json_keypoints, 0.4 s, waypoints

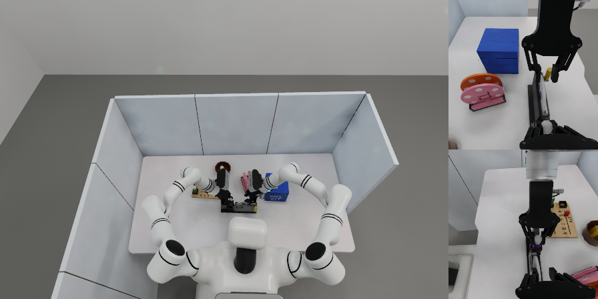R 371 -37 155, 1 50 -87, 100 -3 0, 25. L 376 43 113, -1 -54 -84, -100 1 0, 19. Camera -181 45 1381, 57 3 -82, 2 -100 -2
{"right": {"points": [369.6, -96.8, 258.7, 348.9, -36.2, 154.8, 393.6, -37.6, 154.6]}, "left": {"points": [376.7, 108.8, 214.0, 356.4, 43.7, 113.4, 395.8, 43.3, 113.4]}}

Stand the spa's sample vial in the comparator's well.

{"right": {"points": [369.6, -96.6, 258.9, 348.4, -36.0, 154.9, 394.1, -37.6, 154.8]}, "left": {"points": [376.4, 108.6, 203.2, 365.6, 43.4, 102.6, 385.6, 43.2, 102.6]}}
